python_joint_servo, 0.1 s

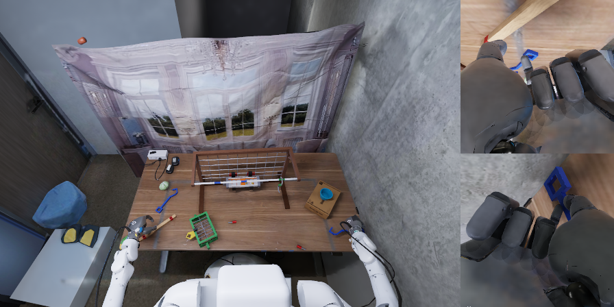R joints -97 -57 25 -94 -81 12 15, 383 -657 42, 1 -70 -71, -100 -1 0, 7, tips -43 -158 226, -45 -173 229, -17 -147 130, 6 -146 128, 25 -145 122. L joints 100 54 -25 -97 13 -2 -3, 419 523 79, 17 -20 -96, 78 62 1, 30, tips -79 146 218, -79 185 219, -37 148 124, -17 150 124, 3 154 118. Camera -89 39 1346, 63 2 -77, 0 -100 -3
right.servo_j([-1.686, -0.989, 0.438, -1.644, -1.422, 0.203, 0.255])
right.gripper.move(0.007)
right.move_thumb(-0.043, -0.158, 0.226)
right.move_index(-0.045, -0.173, 0.229)
right.move_middle(-0.017, -0.147, 0.130)
right.move_ring(0.006, -0.146, 0.128)
right.move_little(0.025, -0.145, 0.122)
left.servo_j([1.753, 0.936, -0.438, -1.699, 0.233, -0.030, -0.055])
left.gripper.move(0.030)
left.move_thumb(-0.079, 0.146, 0.218)
left.move_index(-0.079, 0.185, 0.219)
left.move_middle(-0.037, 0.148, 0.124)
left.move_ring(-0.017, 0.150, 0.124)
left.move_little(0.003, 0.154, 0.118)

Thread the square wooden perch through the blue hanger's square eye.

right.servo_j([-1.739, -0.998, 0.520, -1.697, -1.395, 0.232, 0.288])
right.gripper.move(0.000)
right.move_thumb(-0.044, -0.158, 0.227)
left.gripper.move(0.032)
left.move_index(-0.079, 0.184, 0.219)
